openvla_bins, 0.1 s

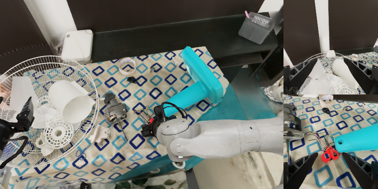R 53 116 788, -19 -5 98, 94 -28 17, 76. L -370 21 586, 2 -71 70, 100 2 -1, 82. Camera 778, 0 -49 -87

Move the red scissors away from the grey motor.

128 129 131 128 128 128 235 128 128 128 128 128 128 255
